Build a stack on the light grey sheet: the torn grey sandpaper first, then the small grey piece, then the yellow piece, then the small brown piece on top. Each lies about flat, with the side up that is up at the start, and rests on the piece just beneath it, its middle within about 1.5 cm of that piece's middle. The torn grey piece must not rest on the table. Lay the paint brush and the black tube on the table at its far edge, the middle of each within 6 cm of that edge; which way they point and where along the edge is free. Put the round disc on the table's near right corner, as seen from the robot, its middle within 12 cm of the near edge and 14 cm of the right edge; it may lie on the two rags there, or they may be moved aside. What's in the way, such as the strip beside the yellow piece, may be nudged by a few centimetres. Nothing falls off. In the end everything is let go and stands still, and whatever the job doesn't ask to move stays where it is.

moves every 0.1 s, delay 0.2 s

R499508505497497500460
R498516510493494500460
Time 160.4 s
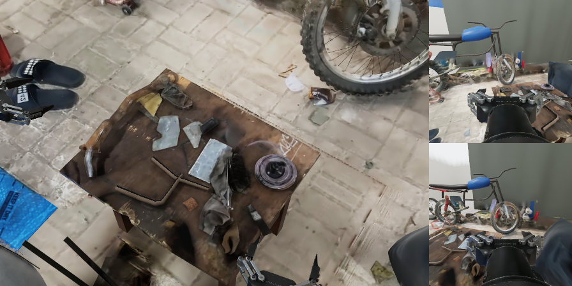C555 R534708340533522592594496467104e456722206 L403711437576528559562498421104e302721316

R499525514489491499460e546473484
R499530517487489499463e557463483
R499522510491493500475
R499523510492494500486
R498528516489491500500e550465499
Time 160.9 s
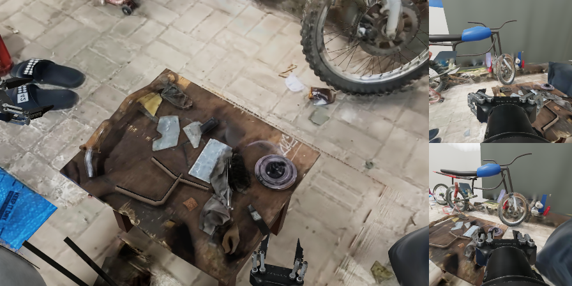C555 R532718345521536591598491481048e473713202 L403711437576528559562498421104e302721316

R500520512492493499500e544463496
R501522510491493499500
R497531514488490500500
R500520511491493499500e540466509
R501521511491493500500e542457513
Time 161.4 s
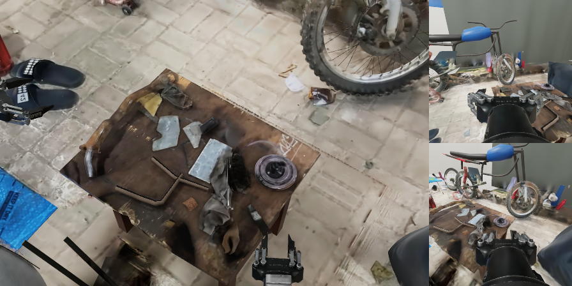C555 R531729351509550586599489496040e492699202 L403711437576528559562498421104e302721316

R498529514488490500500
R502520509492494499500
R503520510492494498500e537450527
R498528516488490499500e531491535
R506520508490493498500e519505526
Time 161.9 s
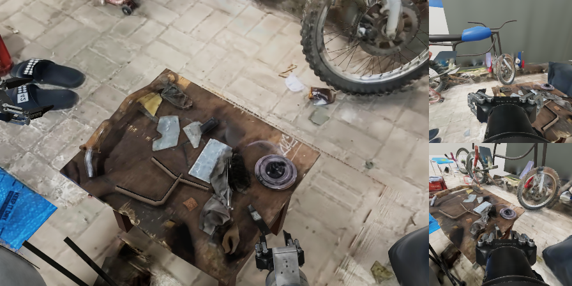C555 R529740357498562578599489512040e512682211 L403711437576528559562498421104e302721316

R502521516491492499500e512537531
R501525520488490499500
R500515516493494500500
R503512516494494499500
R501521515489490499500e516508541
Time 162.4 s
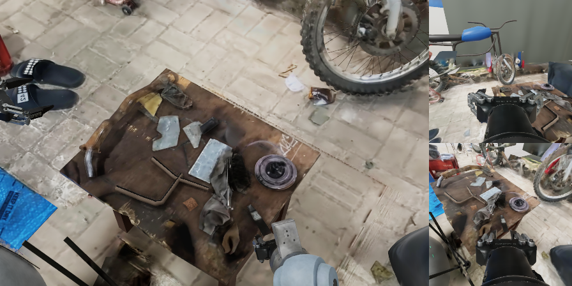C555 R528752362488576563595491529040e521688227 L403711437576528559562498421104e302721316

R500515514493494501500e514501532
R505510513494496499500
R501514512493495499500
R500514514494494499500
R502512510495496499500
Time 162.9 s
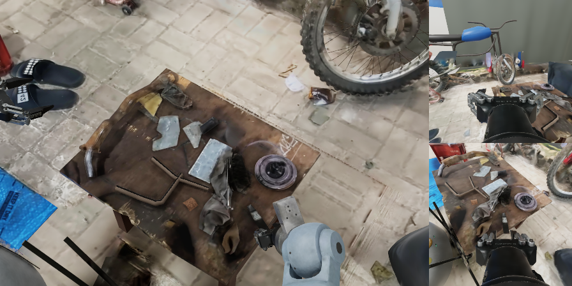C555 R528760368481584551591496541040e527691241 L403711437576528559562498421104e302721316

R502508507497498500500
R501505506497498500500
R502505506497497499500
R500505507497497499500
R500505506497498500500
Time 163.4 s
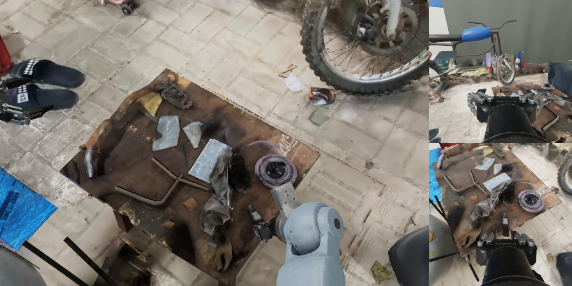C555 R528765372479588543588498548040e530690251 L403711437576528559562498421104e302721316

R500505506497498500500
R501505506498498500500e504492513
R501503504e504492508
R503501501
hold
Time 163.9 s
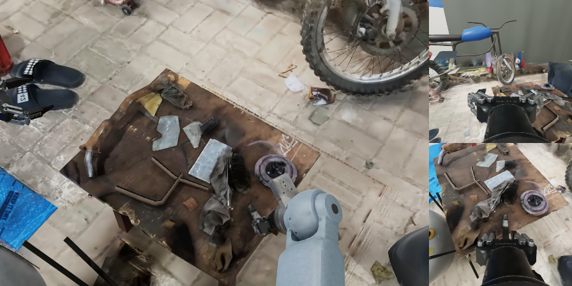C555 R527767374477590538586500551040e532689258 L403711437576528559562498421104e302721316

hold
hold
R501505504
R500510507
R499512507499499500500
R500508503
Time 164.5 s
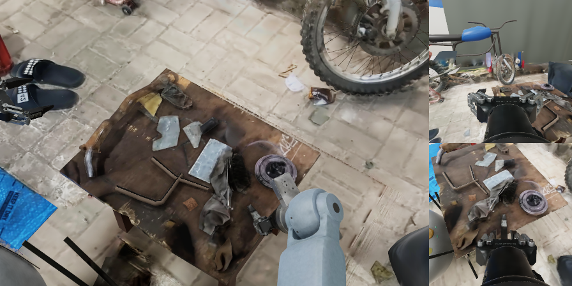C555 R528768376477590538586500551040e532689259 L403711437576528559562498421104e302721316

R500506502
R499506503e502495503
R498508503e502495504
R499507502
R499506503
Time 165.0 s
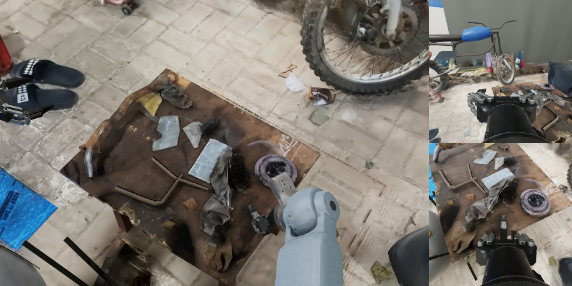C555 R528772378477590537586501552040e532689262 L403711437576528559562498421104e302721316

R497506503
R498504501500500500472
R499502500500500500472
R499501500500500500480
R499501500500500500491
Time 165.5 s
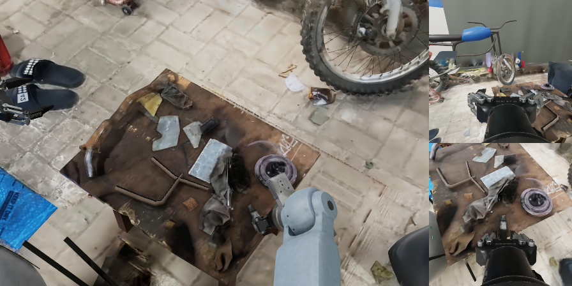C555 R527774379477590537586500552028e532689264 L403711437576528559562498421104e302721316

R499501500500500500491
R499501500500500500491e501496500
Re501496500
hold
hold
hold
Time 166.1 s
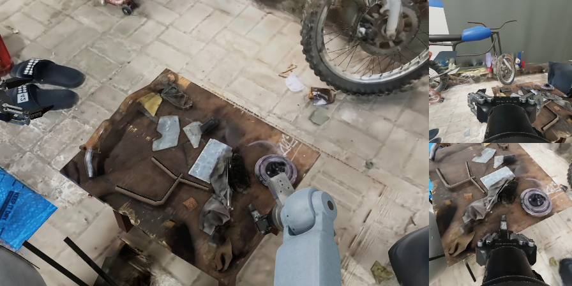C555 R527774379477590538586500552022e532688264 L403711437576528559562498421104e302721316

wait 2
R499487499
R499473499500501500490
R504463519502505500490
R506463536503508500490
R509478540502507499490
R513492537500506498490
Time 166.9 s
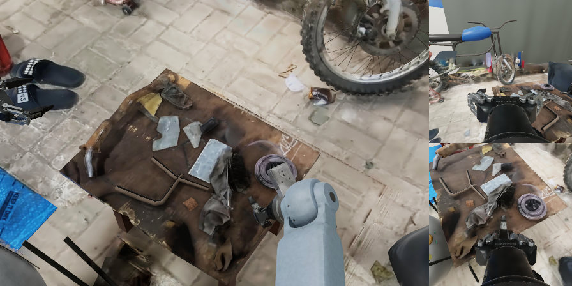C555 R526765383477589539588501547022e534683265 L403711437576528559562498421104e302721316

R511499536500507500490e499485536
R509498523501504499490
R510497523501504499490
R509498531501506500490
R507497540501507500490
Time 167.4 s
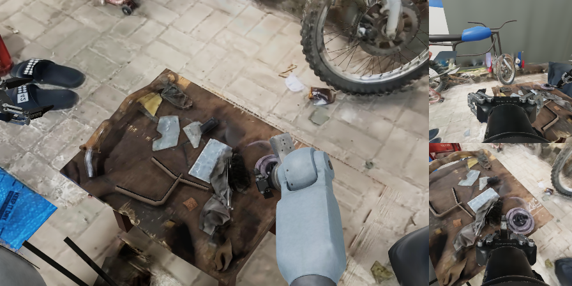C555 R530762399482589542592500539022e535672281 L403711437576528559562498421104e302721316

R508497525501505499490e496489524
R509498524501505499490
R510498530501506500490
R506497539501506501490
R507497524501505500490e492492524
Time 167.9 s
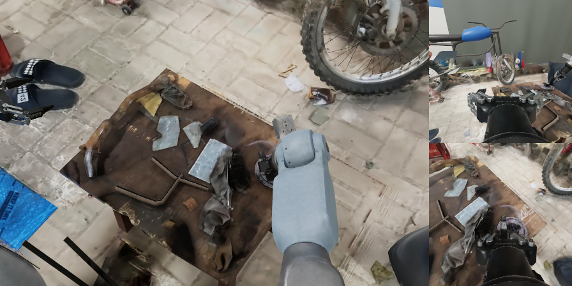C555 R532762413486588545595500530022e533670293 L403711437576528559562498421104e302721316

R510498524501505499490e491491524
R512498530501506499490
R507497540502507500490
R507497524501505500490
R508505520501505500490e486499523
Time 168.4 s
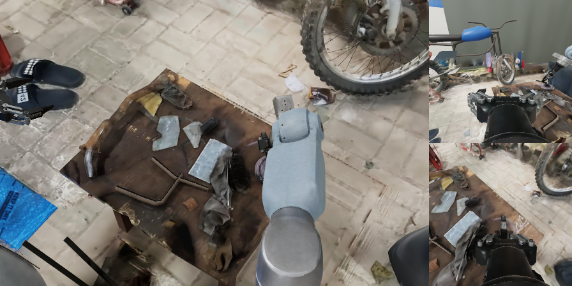C555 R534762429490588547598500522022e527669308 L403711437576528559562498421104e302721316

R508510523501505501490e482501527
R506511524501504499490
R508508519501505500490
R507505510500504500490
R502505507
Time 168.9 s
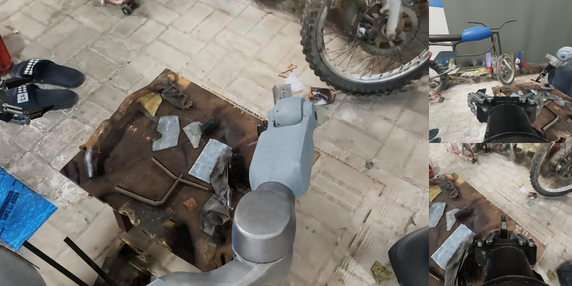C555 R536766440493587549599500514022e519672320 L403711437576528559562498421104e302721316

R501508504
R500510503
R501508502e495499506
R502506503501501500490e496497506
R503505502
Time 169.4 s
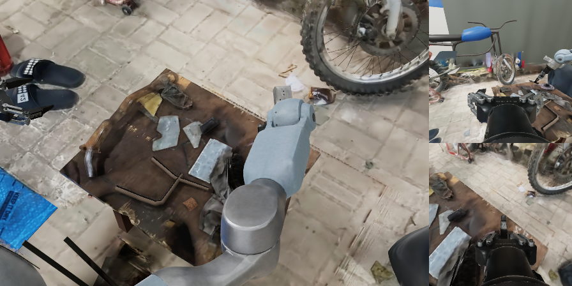C555 R536770443494587549599500512022e515675325 L403711437576528559562498421104e302721316

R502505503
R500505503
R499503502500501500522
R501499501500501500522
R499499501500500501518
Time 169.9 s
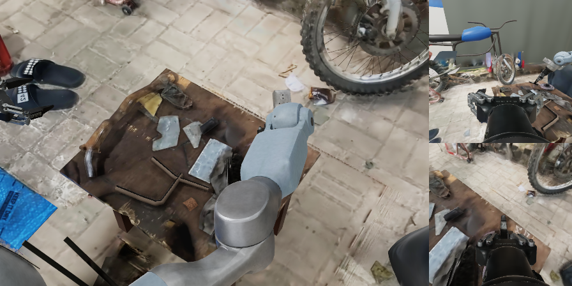C555 R537773443495587550599500511024e513675327 L403711437576528559562498421104e302721316

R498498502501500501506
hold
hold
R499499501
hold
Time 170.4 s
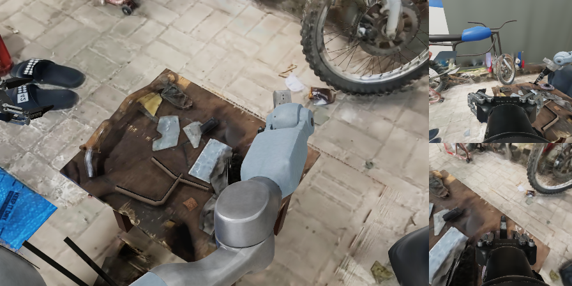C555 R537774443495587550599500511043e514675326 L403711437576528559562498421104e302721316

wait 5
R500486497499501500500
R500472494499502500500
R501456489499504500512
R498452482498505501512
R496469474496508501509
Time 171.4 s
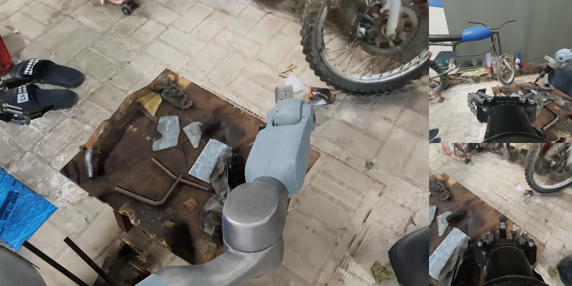C555 R538767441497587549600500507044e517670323 L403711437576528559562498421104e302721316

R499489466494510499500
R499502465493509499500
R499502468494509500500e503473490
R500501472495509500500
R501503474495507499500
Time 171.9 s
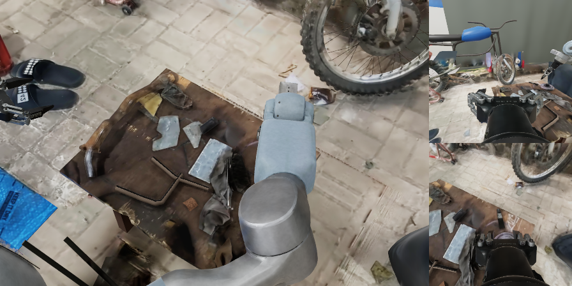C555 R538757428503590543599502489054e524652314 L403711437576528559562498421104e302721316

R500503479496506500500
R498502484497505500500e496483500
R500502487498504500500e494481503
R502502489498502499500
R501502491498502499500
